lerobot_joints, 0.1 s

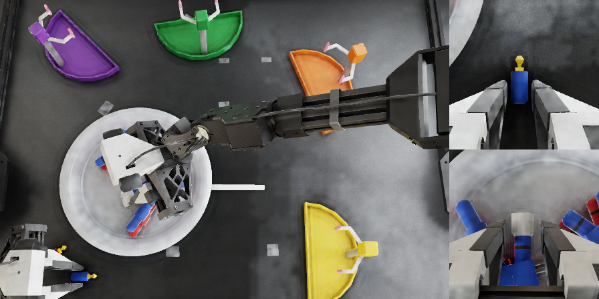R joints -6 38 -5 47 26 -66, -10 153 46, -27 62 -73, 92 39 0, 27. L joints -61 4 69 96 34 -153, -144 241 15, 2 -65 -76, -100 -4 1, 19. Camera -160 2 802, 28 0 -96, 0 -100 0
{"right_j1.pos": -5.7, "right_j2.pos": 37.9, "right_j3.pos": -5.4, "right_j4.pos": 46.9, "right_j5.pos": 25.6, "right_j6.pos": -66.2, "right_grip.pos": 43, "left_j1.pos": -60.5, "left_j2.pos": 4.1, "left_j3.pos": 68.7, "left_j4.pos": 95.5, "left_j5.pos": 34.2, "left_j6.pos": -152.7, "left_grip.pos": 30}

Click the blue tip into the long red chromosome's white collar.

{"right_j1.pos": -5.6, "right_j2.pos": 38.7, "right_j3.pos": -5.9, "right_j4.pos": 47.1, "right_j5.pos": 25.6, "right_j6.pos": -66.6, "right_grip.pos": 42, "left_j1.pos": -60.4, "left_j2.pos": 4.1, "left_j3.pos": 68.9, "left_j4.pos": 95.7, "left_j5.pos": 34.1, "left_j6.pos": -152.6, "left_grip.pos": 29}
